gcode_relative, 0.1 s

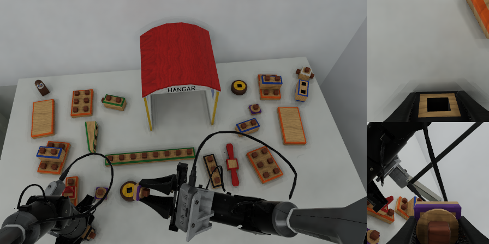R 218 92 189, 33 94 -5, 67 -20 72, 31. L 188 268 15, 1 0 -100, 87 -50 1, 31. Camera 31 36 772, 50 -6 -86, -11 -99 0

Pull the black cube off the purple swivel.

T1 G91 G1 X0.0 Y0.0 Z0.0 A0.0 B0.0 C0.0 S0.0
T2 G91 G1 X0.0 Y0.0 Z0.0 A0.0 B0.0 C0.0 S0.0
